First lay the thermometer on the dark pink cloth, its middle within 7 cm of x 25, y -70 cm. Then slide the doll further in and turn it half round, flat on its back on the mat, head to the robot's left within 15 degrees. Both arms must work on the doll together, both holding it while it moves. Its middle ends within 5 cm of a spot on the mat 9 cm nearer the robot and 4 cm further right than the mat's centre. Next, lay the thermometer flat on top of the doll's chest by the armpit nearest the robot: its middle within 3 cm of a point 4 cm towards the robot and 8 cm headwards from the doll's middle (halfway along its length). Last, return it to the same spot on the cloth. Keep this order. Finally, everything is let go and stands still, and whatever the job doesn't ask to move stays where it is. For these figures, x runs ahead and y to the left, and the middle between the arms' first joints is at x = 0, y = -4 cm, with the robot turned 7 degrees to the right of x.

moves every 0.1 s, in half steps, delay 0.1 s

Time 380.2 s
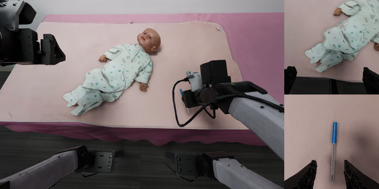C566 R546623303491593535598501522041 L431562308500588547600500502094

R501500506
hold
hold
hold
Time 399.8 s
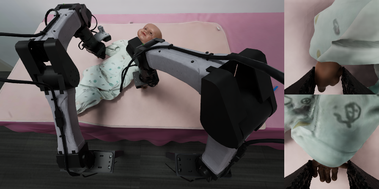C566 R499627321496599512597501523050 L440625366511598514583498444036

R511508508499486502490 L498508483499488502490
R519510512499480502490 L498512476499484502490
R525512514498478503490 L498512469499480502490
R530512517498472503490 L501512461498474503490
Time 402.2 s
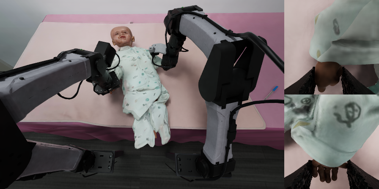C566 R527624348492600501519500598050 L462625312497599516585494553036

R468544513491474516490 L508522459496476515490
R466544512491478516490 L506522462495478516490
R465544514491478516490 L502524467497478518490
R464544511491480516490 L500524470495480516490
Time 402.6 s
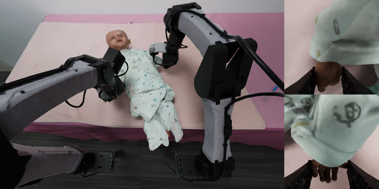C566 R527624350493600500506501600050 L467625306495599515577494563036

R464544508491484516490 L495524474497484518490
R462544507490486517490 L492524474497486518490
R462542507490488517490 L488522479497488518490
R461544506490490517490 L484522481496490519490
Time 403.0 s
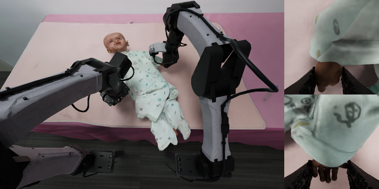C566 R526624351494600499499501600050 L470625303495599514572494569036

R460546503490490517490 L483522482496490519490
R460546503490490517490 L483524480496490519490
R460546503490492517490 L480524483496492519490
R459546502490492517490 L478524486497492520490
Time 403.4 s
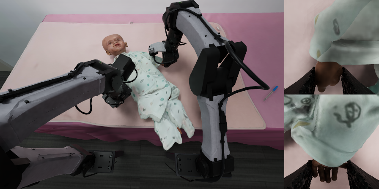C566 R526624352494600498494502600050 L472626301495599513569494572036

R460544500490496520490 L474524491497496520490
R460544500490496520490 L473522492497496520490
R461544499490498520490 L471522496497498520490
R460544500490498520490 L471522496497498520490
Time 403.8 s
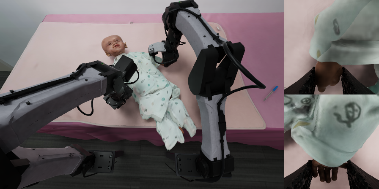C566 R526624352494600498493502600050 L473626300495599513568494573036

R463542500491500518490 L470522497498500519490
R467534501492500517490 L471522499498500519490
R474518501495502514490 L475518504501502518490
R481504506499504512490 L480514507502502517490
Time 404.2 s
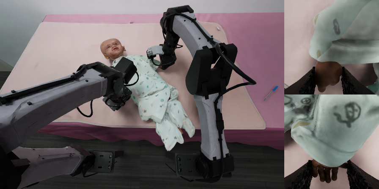C566 R523630351490599493490506599050 L471627298492599511567497574035

R486496505501504508490 L484512508502502514490
R492492501501504506490 L488512506500502510490
R495492496 L492512501498502509490
R497492490 L492510497497502508490
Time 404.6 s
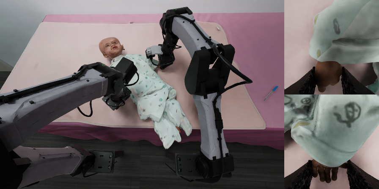C566 R522631354487599496490503599050 L470627301489598514567497574035

R497492488 L494508495496502505490
R495494486494504501490 L493506490494502505490
R495494484494504501490 L493506490494502505490
R495498484494504501490 L493512490495502504490
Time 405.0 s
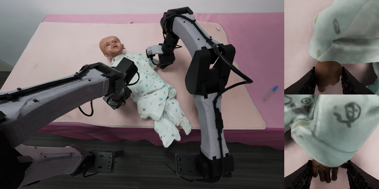C566 R522631354487599496490502599050 L470628301488598515567497574035

R495504484494504501490 L493516490495500504490
R495504486 L496520489
R494500491 L494520491
R493496492 L496520492
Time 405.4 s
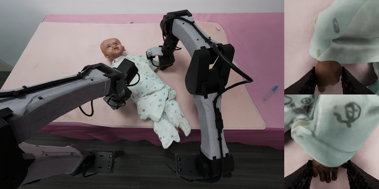C566 R522633353487599494491505600050 L470630301487598513568499573035

R493496492 L495520494
R493496492 L496518492
R493492492 L496516492
R493490492499500502522 L496514492497498500521
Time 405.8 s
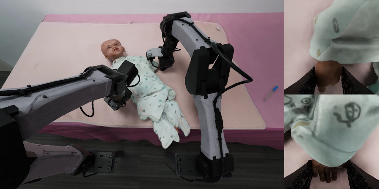C566 R522635353487599495491504600050 L470631301487598514568499573035

R494490491499500502522 L496512492497498500521
R494490491499500502520 L496512492497498500519
R508494493501496496500 L501510488
R519504494500494493500 L504510488495498494500
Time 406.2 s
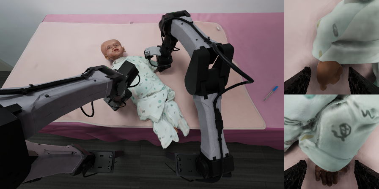C566 R518632353482598495494504600070 L469631301484598515568500573055

R522514494499494492500 L504510488495500494500
R521498498499494492500 L507482488495500494500
R521474506503496492500 L510452490496500495500
R520450497505500494500 L512428491494520495500
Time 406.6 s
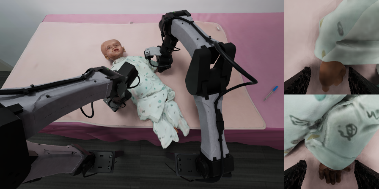C566 R519631353483598495493504600070 L468632300484598513568502573055

R522438481502506494500 L515408494491542496500
R528436449499520492500 L512422494484582495500
R533438425497534490500 L507450488474616498500
R536454405496550489500 L502474484470640500500
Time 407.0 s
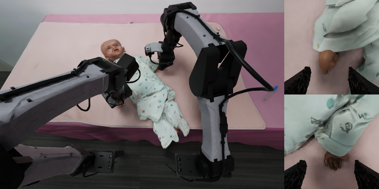C566 R521621345483598495499505600070 L471623301487598513586505551055

R534468408503562490500 L501480488470650497500
R532484407503570490509 L505480496475656494500
R526490408506574489509 L508480499476660489500
R521492411507574490510 L510484497478664489500
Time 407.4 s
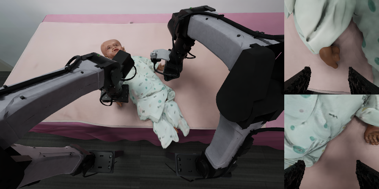C566 R526616325486599496529508595079 L469622300492599507598509482055

R522492410507576490505 L511486498478664486500
R525496409507576490506 L512486497483666482500
R526498408506576492500 L514486498484666478500
R526506408506574492500 L512486497488666476500
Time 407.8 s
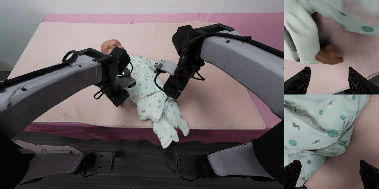C566 R529613305488599501559506580087 L468622300498600501558502419055

R526512408505572494500 L514486498489664474500
R524520418505566494500 L512486497491664471500
R525526426503562492500 L514484495494664468500
R520530450503550492500 L514484495494646468500
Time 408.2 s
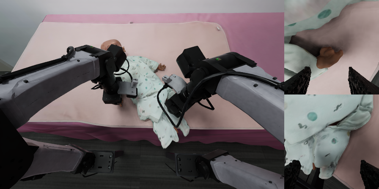C566 R532615287489599503581506559087 L467622302505600495485496401055

R518532466503542492500 L515482494495630469500
R513524492506528492500 L516482492495588474500
R510514507506518492500 L513482490494554481500
R507506518508510493500 L511484488494528485500
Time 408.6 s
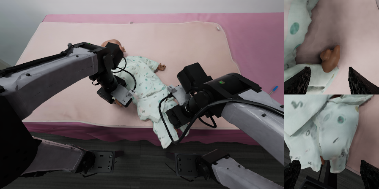C566 R533618280491600504589506546087 L468622302509599492439499421055

R507506518508506493500 L511484488492516487500
R508506516506504492500 L510484490491508488500
R509506514506502492500 L510484490491504488500
R506506512505502494500 L509486492493502490500
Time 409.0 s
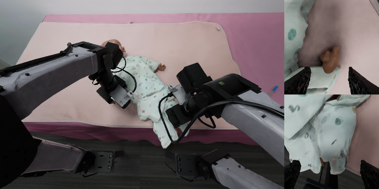C566 R534618281492600506590504544087 L468621302511599490434500425055

R505506506 L506492492495500494500
R503506502 L505496494
R502504501 L502498497
hold
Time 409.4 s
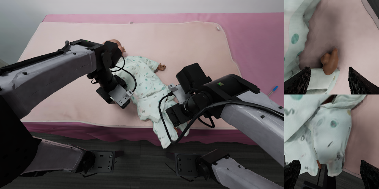C566 R534618282494599508590502543087 L469620301514598487434500425055

hold
hold
hold
hold
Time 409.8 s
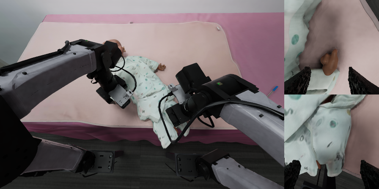C566 R534619282495600508590502543087 L469620301514598487434500425055

hold
R504516505 L500518503
R509532512 L500536503
R507546510 L502550501
R504550511 L500560500
R499544512 L500560500
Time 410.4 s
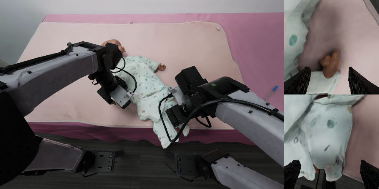C566 R535625282496600505590502543087 L469624301514598486434499425055

R496540515505496504500 L502554504
R496530515505498504500 L502546504
R496522512505498504500 L500540503
R497512510 L500530503
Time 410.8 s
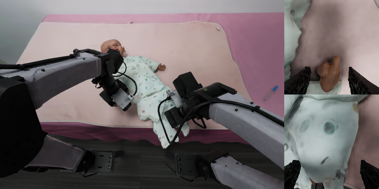C566 R535631283496600506590501543087 L469630301514598487434499425055

R498506509 L500522500
R499502504 L498518499
L498518496
L498518496
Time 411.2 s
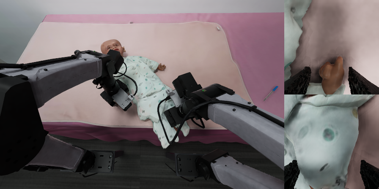C566 R535631284495600508590501543087 L470630302515598488434500425055

L498518493
L498514496
L498508499
L499504502
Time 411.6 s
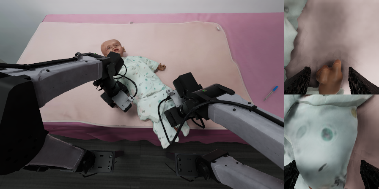C566 R535632284495600508590501543087 L469632301515598487434500425055

hold
hold
hold
hold
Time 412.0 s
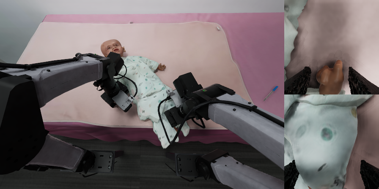C566 R535632284495600508590501544087 L470633301515598488435500424055

L497504500
L497508500
L497508500
L497506500
R499500502499500502460 L499504502499502502460
R499500502499500502460 L499502502500502500460
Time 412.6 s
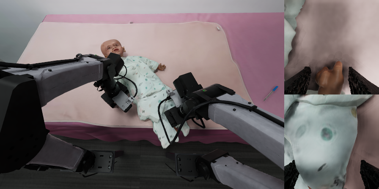C566 R535632284495600508590501543068 L469634301514598488435500424036

R497500500500500500460 L499500502500502500464
R503500502500500497460 L498500499499502502465
R502500501500500497460 L498500499499502502465
R502500501501500498460 L498500499499502502465
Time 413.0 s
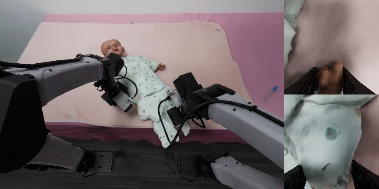C566 R535632284494600507590502544062 L470634301515598488435500424036

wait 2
R500494500 L498494499
R500486500 L498486499
R500478500 L498476499
R500470503 L501466498
R500464503 L500460500
R500458503 L498454499
R500462503 L498458499
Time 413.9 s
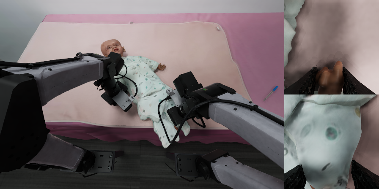C566 R535630284494600506590502544061 L470632301514598486435499424036

R500468503 L500462500
R500472503 L500466500
R500472503 L500468500
R500472503 L500468500
R500472503 L500468500
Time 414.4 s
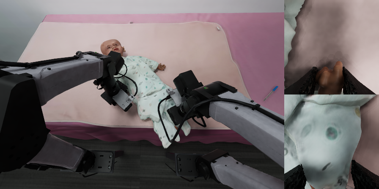C566 R535629284494600506590502544061 L470631301514598485435498424036

R499476504 L500470500
R499484504 L500476503506502499490
R498492503 L499482504507502500490
R498496506 L500488507507502500490
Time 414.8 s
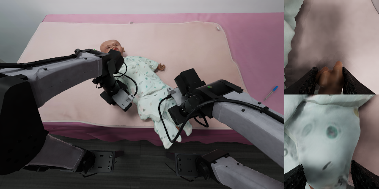C566 R535626283494600507590502544060 L470629300514598484435497424036

R498500506 L498492509506500499490
R498502506 L500496510
R498502506 L501496508
R498502506 L501498508
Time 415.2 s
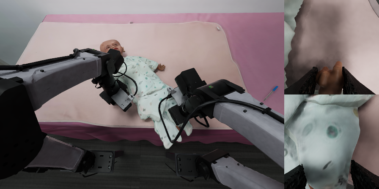C566 R535626284494600507590502544059 L470628300514598486434498425035

R499502504 L501498508
R499502502 L501498508
R499502502 L501498508
R499502502 L501498508
R499502502 L501498508
L501498508
L500498507
L500498507
L500498507
L501500506
L501500506
L501500506
R501502506 L501500506504498498490
R503502510501496498490 L502500504506496499490
R507502518504492498490 L505502504507492498490
R512502527504488498490 L506502502507486498490
R519502542504480498490 L511506498507480498490
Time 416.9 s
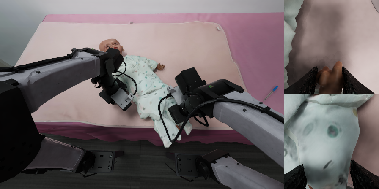C566 R535626286493599509589502546058 L469627301514598489435500424035

R522502551505474496490 L514510495507474498490
R525504561504468498490 L516512492505468496490
R525504566504464498490 L518514489504464498490
R524504575504462498490 L521514488503460500490
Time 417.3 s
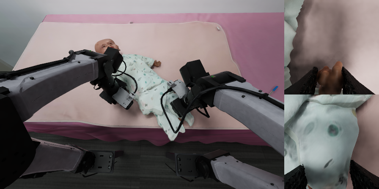C566 R538626295492599511583500556058 L471626302517598496445506417035

R522504581504460498490 L521514488500458500490
R518504586506458499490 L521514488500456500490
R514504588508456499490 L524514488500454500490
R510504590510456500490 L524514488499454502490
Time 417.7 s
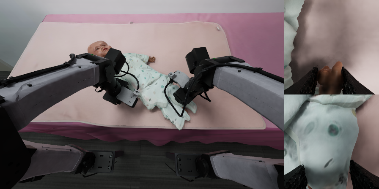C566 R541626307491599510571499570057 L474626303518598502460509409034

R508504593509456502490 L524514491499452502490
R504504595509456502490 L525514494499450502490
R501504596509456502490 L526514495500450503490
R499504592507456500490 L528516496499452502490
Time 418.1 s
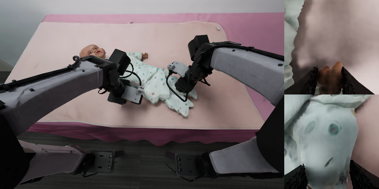C566 R542626322488599512556497583057 L477626304516598507479511403034

R496504592506456502490 L530516497499452502490
R494506592503458502490 L529516501497452500490
R492506591503458502490 L530516503494454501490
R490508587502462501490 L532516507494456501490
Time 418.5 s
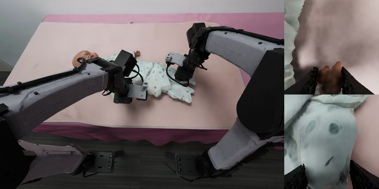C566 R540625336485598510537496593056 L481626305515598513499514401034

R493510577500466503490 L531518508493460502490
R494512558499472502490 L526520505492468501490
R495514546499476502490 L524522501492472501490
R497514538499480502490 L521522498490474503490
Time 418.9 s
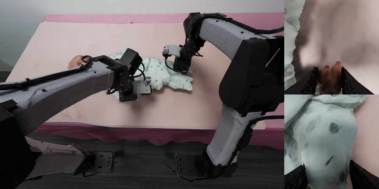C566 R539624347483598509524495597056 L484625308513598516513514402034

R498516533499482502490 L520524497490476503490
R498518526497486500490 L516524495490478503490
R497518520497486500490 L515526494490480503490
R497520518496488502490 L513526492489482504490
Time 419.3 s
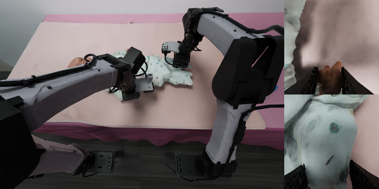C566 R538624352483598509517494598056 L486625309513598517520515403033

R495522516496488502490 L512526491489482504490
R495522516496488502490 L512526491489482504490
R495522514496490502490 L510528490489482504490
R494522511496490502490 L508528489488484503490
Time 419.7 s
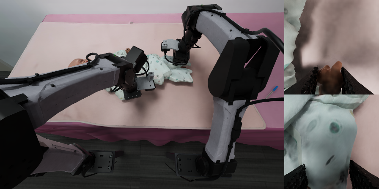C566 R537624355482598508513494599056 L487625310512598518524515404033

R495524506494492501490 L508528486488486503490
R496524502494494501490 L506528485488488503490
R496524499494494501490 L506528482488490503490
R497524498494496501490 L506528482488490503490
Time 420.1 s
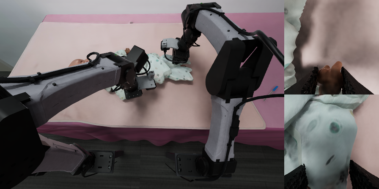C566 R537623356482598508512494599056 L488625311512598518525515404033

R497524498494496501490 L507530480488490503490
R497524498494496501490 L503528482488490503490
R496520495494496501490 L500526483488490503490
R497516490 L496522482489492502490
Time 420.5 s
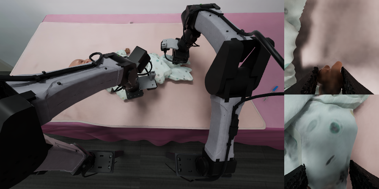C566 R538625358482598509510493599056 L489626311510598519526516405033

R498514489493500502490 L496518479489494502490
R498512489493502502490 L494516478487494500490
R498510489494502501490 L494516478487496500490
R498510489494502501490 L493516480487496500490
